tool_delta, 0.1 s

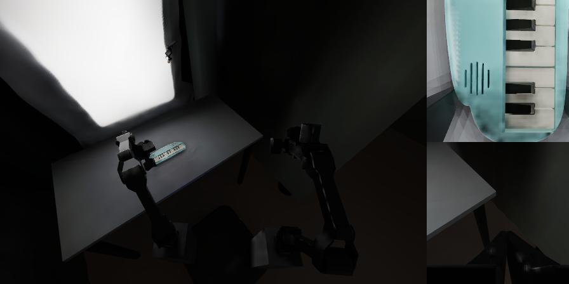R 318 583 449, 5 64 77, 100 1 -7, 0. L -375 843 532, 29 94 19, 58 -1 -82, 78. Camera 863, -1 78 62, 100 1 0

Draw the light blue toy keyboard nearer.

R500500500 L498513499500500501459
